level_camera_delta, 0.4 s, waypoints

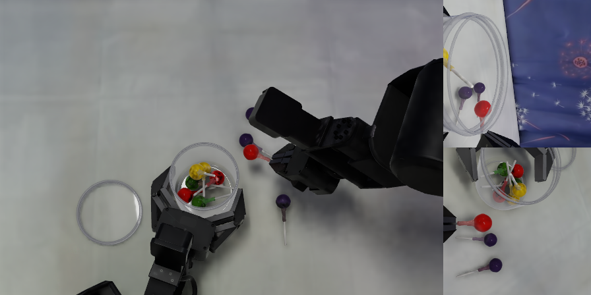R 89 780 212, -39 90 18, 42 0 91, 3. L -20 811 201, 32 18 93, 94 0 -33, 99. Camera 862, 0 96 29, 100 0 0

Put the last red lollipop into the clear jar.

R490421497494500486497 L500500500500500500481
